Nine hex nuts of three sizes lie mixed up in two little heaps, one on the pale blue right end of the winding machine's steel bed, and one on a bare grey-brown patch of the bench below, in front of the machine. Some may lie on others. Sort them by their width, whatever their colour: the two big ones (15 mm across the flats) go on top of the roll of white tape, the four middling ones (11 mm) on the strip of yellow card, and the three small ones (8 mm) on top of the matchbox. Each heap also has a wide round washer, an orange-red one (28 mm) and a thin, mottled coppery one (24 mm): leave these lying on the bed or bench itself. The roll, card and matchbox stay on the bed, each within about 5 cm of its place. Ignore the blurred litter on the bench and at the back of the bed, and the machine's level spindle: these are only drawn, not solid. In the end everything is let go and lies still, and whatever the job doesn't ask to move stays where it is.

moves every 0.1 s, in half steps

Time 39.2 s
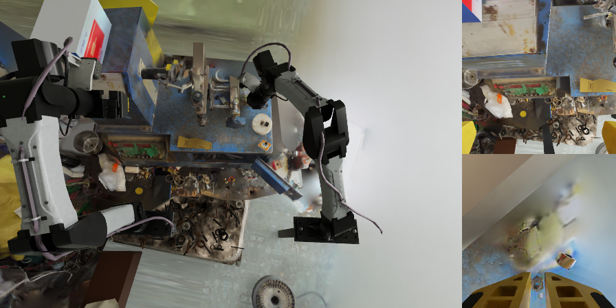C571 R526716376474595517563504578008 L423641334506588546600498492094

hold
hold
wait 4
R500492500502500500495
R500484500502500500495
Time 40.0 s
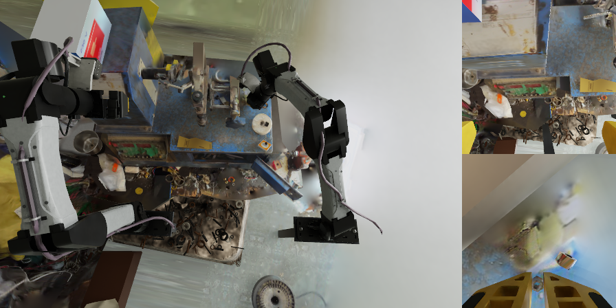C571 R526716376474595517563504578007 L423641334506588546600498492094

R500468500504500501495
R500450500508500503506
R502424500508504503500
R504398499506504503500
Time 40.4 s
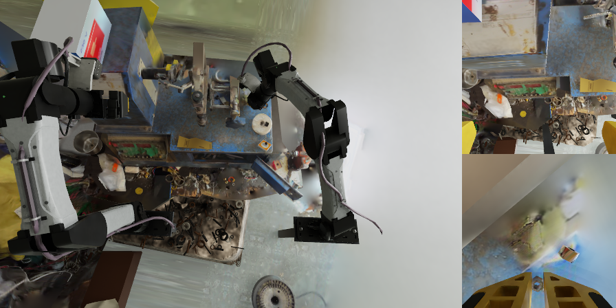C571 R527714374475596514563505578007 L423641334506588546600498492094

R513390496503520510500
R518386502504536517500
R527394477499556522500
R543412451491572523500
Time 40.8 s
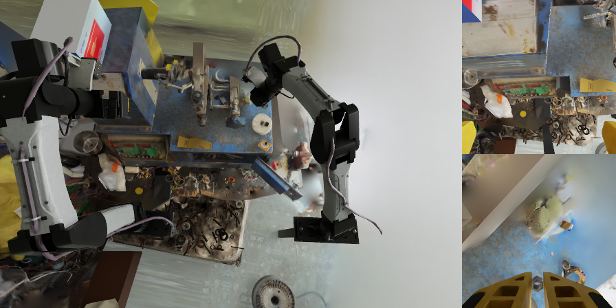C571 R529702371472594517573510567007 L423641334506588546600498492094

R540426410492578513500
R527430381498580504500
R522446362505578493500
R511462352510572483500
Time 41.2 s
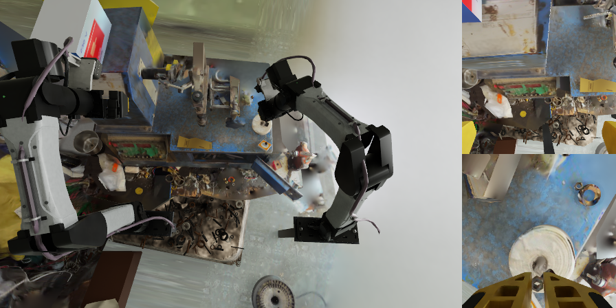C571 R533695349477595523591513539007 L423641334506588546600498492094

R517502369510566481500
R528534395513562479500
R532554436512552483500
R529558459510542487500
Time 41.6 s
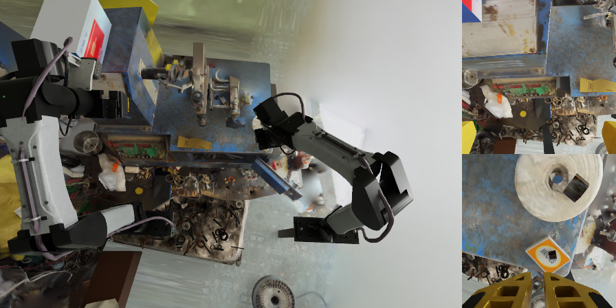C571 R534703330490595528598505518007 L423641334506588546600498492094

R524540487511530491500
R519528496509522493500
R514516504509514495500
R512514502507510495500
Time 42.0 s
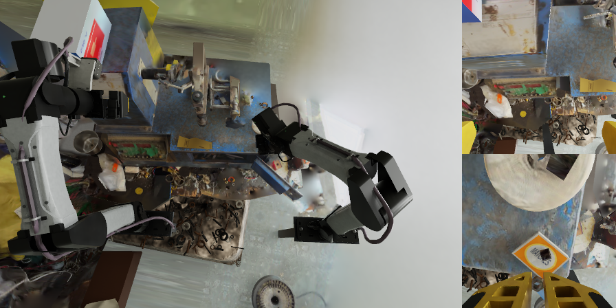C571 R536708329493595531599503510007 L423641334506588546600498492094

R510512501505508495500
R510510501505508495500
R508508501505506493500
R510506501505506493500
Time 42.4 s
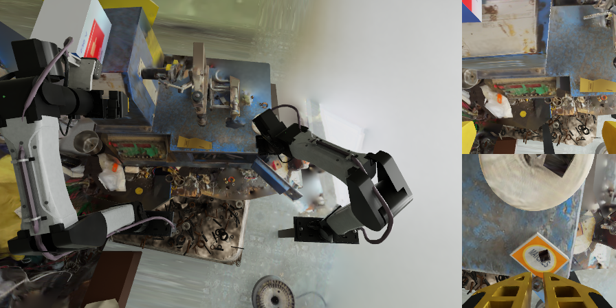C571 R536709329494595532599504510007 L423641334506588546600498492094

R508506501505506493500
R508506501503506494500
R508504501503506494500
R508504501503504494500
